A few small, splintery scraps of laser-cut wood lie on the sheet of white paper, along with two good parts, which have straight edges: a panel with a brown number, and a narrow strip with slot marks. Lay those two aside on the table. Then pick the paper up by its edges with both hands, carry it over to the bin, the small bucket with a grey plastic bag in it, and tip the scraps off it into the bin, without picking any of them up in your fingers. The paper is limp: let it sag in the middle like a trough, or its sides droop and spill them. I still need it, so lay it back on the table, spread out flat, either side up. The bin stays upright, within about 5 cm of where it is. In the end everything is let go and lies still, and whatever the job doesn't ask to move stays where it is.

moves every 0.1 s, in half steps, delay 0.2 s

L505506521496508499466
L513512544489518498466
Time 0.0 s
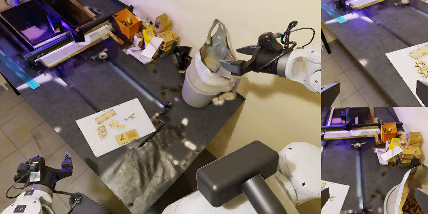C559 R577620371446558561575500566089e666605280 L441686304487560579599499516090e503672200

L517516572483530498479
L521520586479536499500
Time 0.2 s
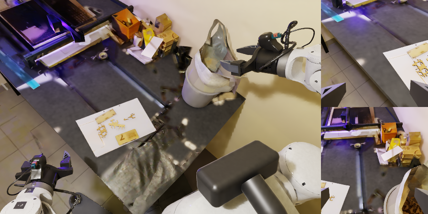C559 R577620371446558561575500566089e666605280 L443687307493563577599498511060e496672202

L519520588478538501500
L518520584478540501500
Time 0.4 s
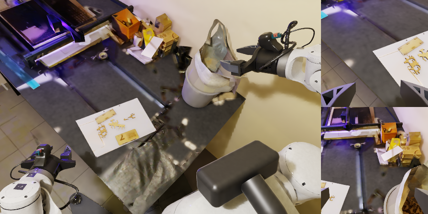C559 R577620371446558561575500566089e666605280 L445690313501568573600497502057e487672205

L515518579475538500500
L514516575475536500500e400458604
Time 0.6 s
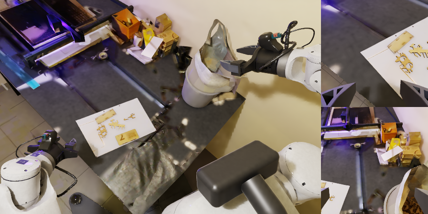C559 R577620371446558561575500566089e666605280 L448693322512574567599495488057e474670211

L516508574477536499500e403442603
L507510564475536500500
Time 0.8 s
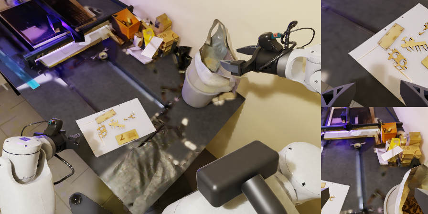C559 R577620371446558561575500566089e666605280 L451696329522579557596492474057e463666221

L506504560475536498500
L504502559477534497500
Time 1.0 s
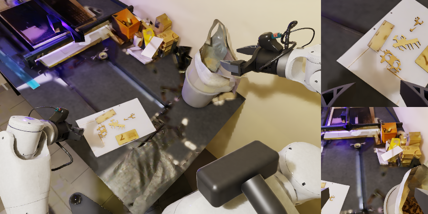C559 R577620371446558561575500566089e666605280 L454698335530584546592488462057e454661231

L501494555476532495500e468418623
L504490550476530493500e475396625
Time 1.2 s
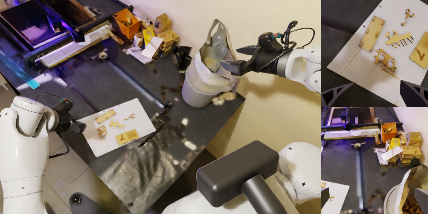C559 R577620371446558561575500566089e666605280 L455700340537587533586482452057e449655243

L492480543478526495500
L487476538480522494500
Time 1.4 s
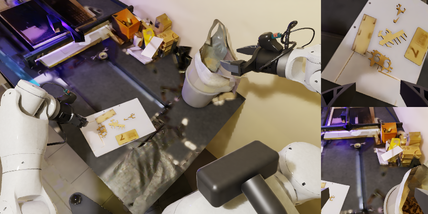C559 R577620371446558561575500566089e666605280 L457701344543588520579474444057e447647255

L486476534485516497500
L482478529488510503500
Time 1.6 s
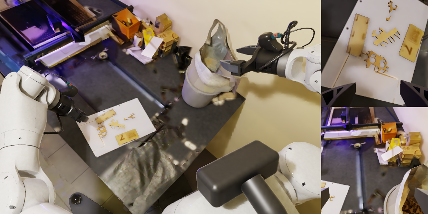C559 R577620371446558561575500566089e666605280 L457701347548587508571466439057e446636266

L505514538497512515500
L523548552505512530500
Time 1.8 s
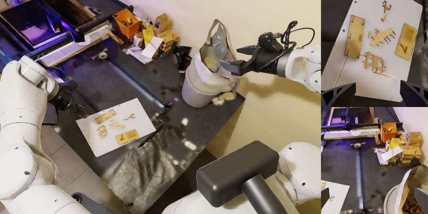C559 R577620371446558561575500566089e666605280 L457699350550586501567461437057e449627276

L557580550512516532500
L569598541515516536500
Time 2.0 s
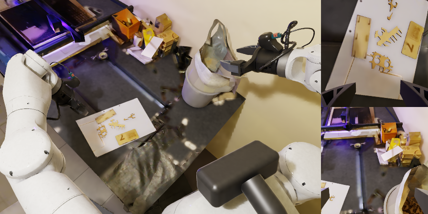C559 R577620371446558561575500566089e666605280 L457703356541591500568470434057e454624283

L571598530512516532500
L568590525509516529500e539536517
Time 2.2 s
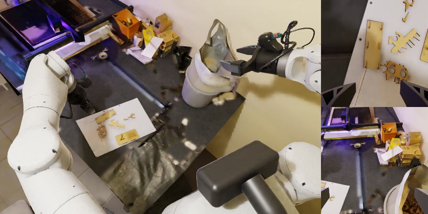C559 R577620371446558561575500566089e666605280 L461710360531595503569480430057e456627284

L552570518508512523500
L542552513504510516500
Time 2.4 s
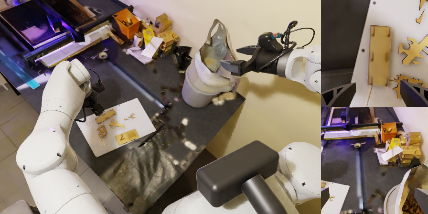C559 R577620371446558561575500566089e666605280 L467719364520598506567491426057e459631285

L520528506502504508500
L510510500
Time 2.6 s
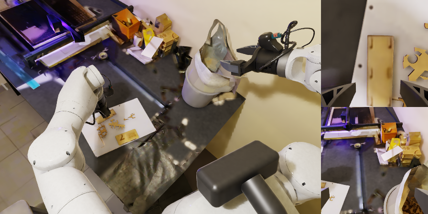C559 R577620371446558561575500566089e666605280 L472726366512599508564498423057e462633286

hold
hold
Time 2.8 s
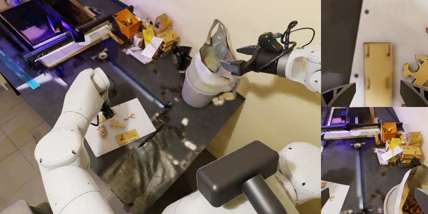C559 R577620371446558561575500566089e666605280 L474728366510599508563500422057e464634287

hold
L498504499
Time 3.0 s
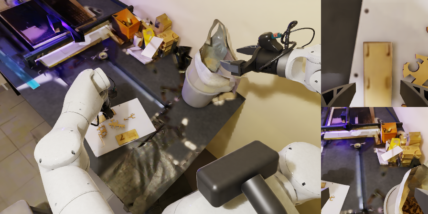C559 R577620371446558561575500566089e666605280 L474728366510599508563500422057e464634287

L497508497
L497510497
L495508497
L495508497500502500500
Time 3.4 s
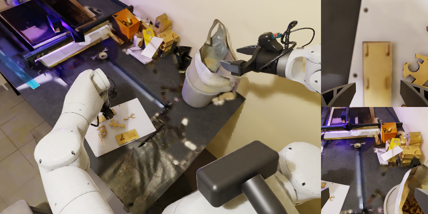C559 R577620371446558561575500566089e666605280 L474729366510599508563500422057e464635287

L496510499
L495512497
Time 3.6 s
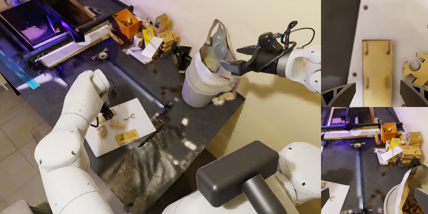C559 R577620371446558561575500566089e666605280 L474730366511599508563500422057e464635286

L499508496
L500508498
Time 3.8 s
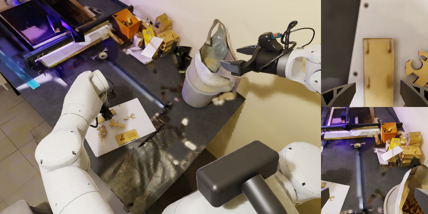C559 R577620371446558561575500566089e666605280 L473730365511599508562500422057e464635286

L498510499
L498512499
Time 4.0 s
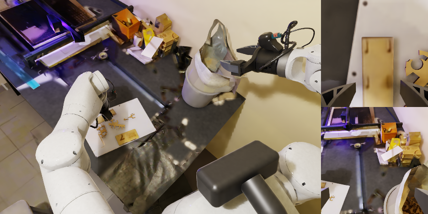C559 R577620371446558561575500566089e666605280 L473731365511599508562500422057e465636286

L500510498
L500510498
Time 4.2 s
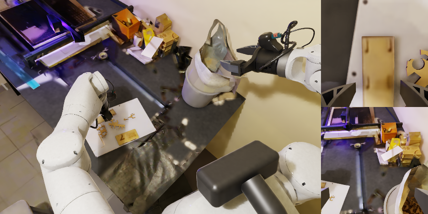C559 R577620371446558561575500566089e666605280 L473732365511599508562500422057e465636287

L500510500
L500512500
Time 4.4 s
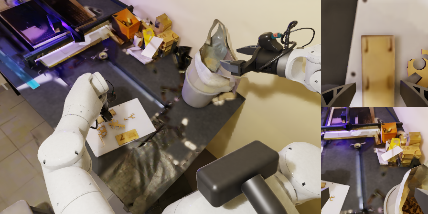C559 R577620371446558561575500566089e666605280 L473733365511599508562500422057e465636287

L500512500
L500512498
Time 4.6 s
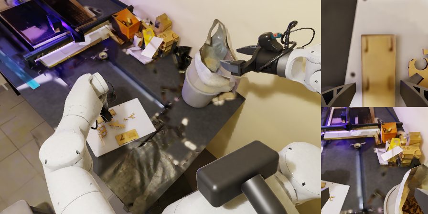C559 R577620371446558561575500566089e666605280 L473734365511599508562500422057e466637287

L500512498
L500500500
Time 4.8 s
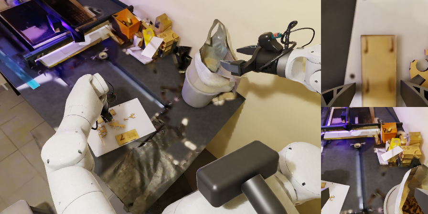C559 R577620371446558561575500566089e666605280 L473734365511599508562500422057e467637287

hold
L500500498
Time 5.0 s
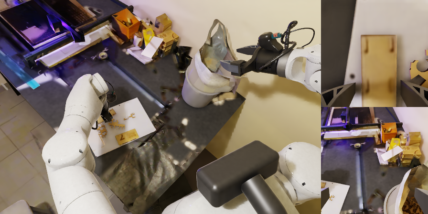C559 R577620371446558561575500566089e666605280 L473735365511599508563500422057e467637287

hold
L500498500
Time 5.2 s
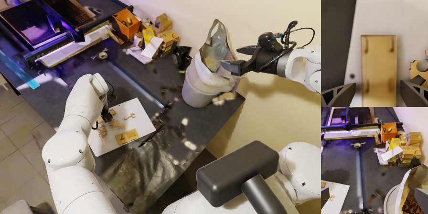C559 R577620371446558561575500566089e666605280 L473735365511599508563500422057e467637287

hold
hold
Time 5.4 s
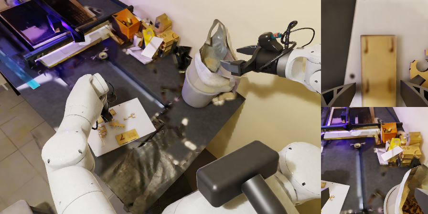C559 R577620371446558561575500566089e666605280 L473734365511599509562500422056e467637287

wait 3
L500498500500500498471
L500498500500500498471
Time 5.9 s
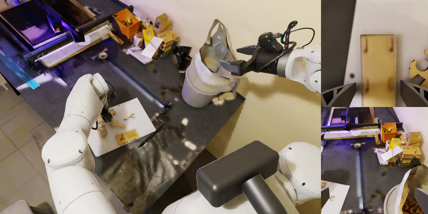C559 R577620371446558561575500566089e666605280 L473734365511599508562500422056e467637287

L499498502502500500483
L500498502502500500494
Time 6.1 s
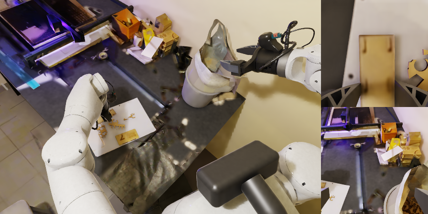C559 R577620371446558561575500566089e666605280 L473734365511599508562499422039e467637287

L500500500500500500494
L500500498500498500494
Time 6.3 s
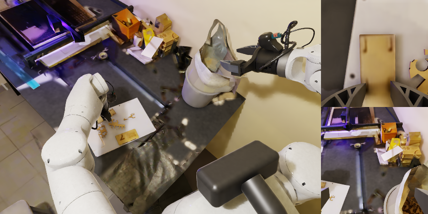C559 R577620371446558561575500566089e666605280 L473734365511599508562500422034e467637287

L500500500500500500504
hold
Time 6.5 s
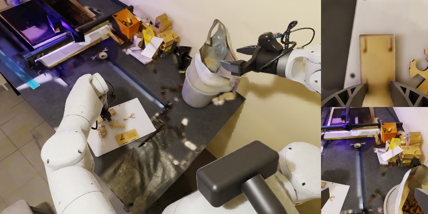C559 R577620371446558561575500566089e666605280 L473734365511599508563500422034e467637287

L500486498
L500468500
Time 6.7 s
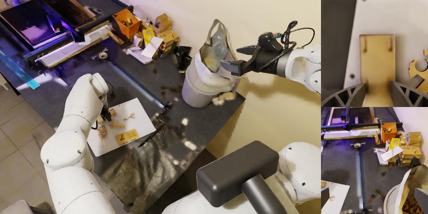C559 R577620371446558561575500566089e666605280 L473734365511599509562500422034e466637287

L516458488
L531458476500504500500
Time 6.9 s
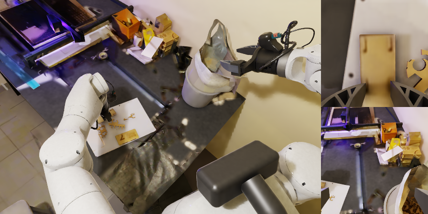C559 R577620371446558561575500566089e666605280 L473733365511599508562499422034e465636286

L566468449501508498500
L587476432502510500500
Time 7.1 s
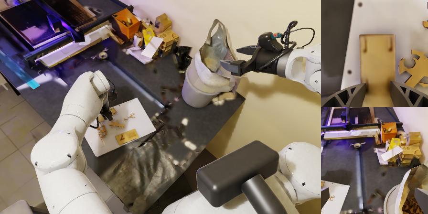C559 R577620371446558561575500566089e666605280 L475729363511599508562500422034e461635284

L604490418500512498500
L604498418500512498500
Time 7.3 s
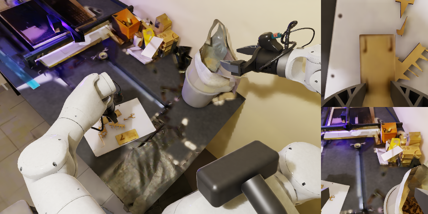C559 R577620371446558561575500566089e666605280 L482725358510599508561500420034e456635280

L604508418500512498500
L603514416500512498500
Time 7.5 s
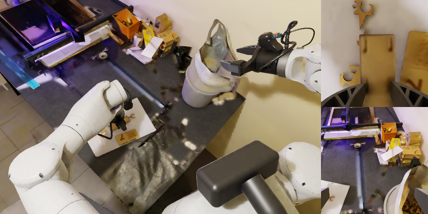C559 R577620371446558561575500566089e666605280 L493724350511599508557500418034e453636277

L586520422499512504500
L580522431499512504490
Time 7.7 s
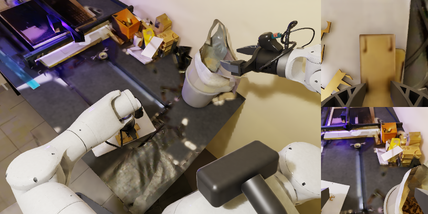C559 R577620371446558561575500566089e666605280 L504726342513599508555499416034e452635276

L562530450500510502504
L543536465500506500500
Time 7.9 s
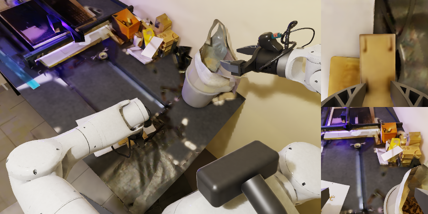C559 R577620371446558561575500566089e666605280 L512728335512599507552500415034e453631279

L523530476e513500513
L511520487498502500490e511482520
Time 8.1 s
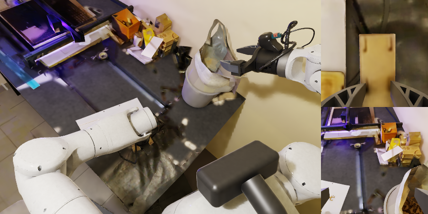C559 R577620371446558561575500566089e666605280 L518731331512599507550501413034e455632280

L495506503
L497500505500500502504
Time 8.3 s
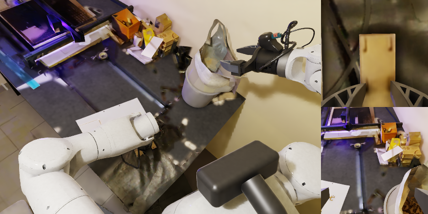C559 R577620371446558561575500566089e666605280 L521734328513599506549499413034e456633281

hold
hold
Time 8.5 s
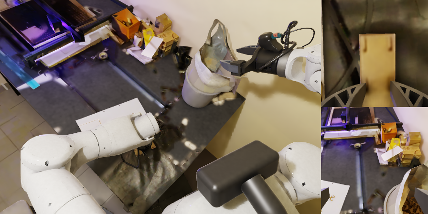C559 R577620371446558561575500566089e666605280 L520734328512599506549500413034e456631282

hold
hold
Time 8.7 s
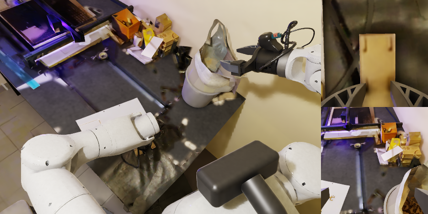C559 R577620371446558561575500566089e666605280 L520734328512599506549500413034e456631282

L500492500500500500535
L500484500500500500535
L483468514502502500524
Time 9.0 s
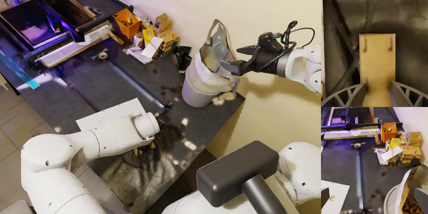C559 R577620371446558561575500566089e666605280 L520734328512599506549500413040e456631282

L461458528502502500506e487428515
L428470552502504500500e493418520
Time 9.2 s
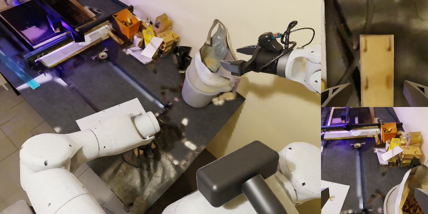C559 R577620371446558561575500566089e666605280 L520732329512599506549499413066e456629283

L403484568503506503500
L412504562503504505500
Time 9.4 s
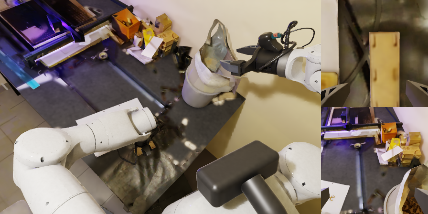C559 R577620371446558561575500566089e666605280 L516729331514599505548498412069e455623284

L438516544
L472512519
